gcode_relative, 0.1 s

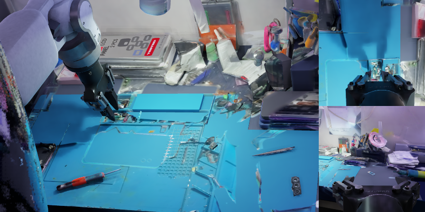R 424 -217 115, 95 16 -27, 17 -99 1, 102. L 718 322 19, 18 0 -98, 98 -2 18, 27. Camera -114 -196 852, 67 33 -66, 24 -94 -23

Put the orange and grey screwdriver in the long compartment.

T2 G91 G1 X-4.6 Y-0.7 Z8.3 A-0.5 B-0.9 C1.0 S33.1
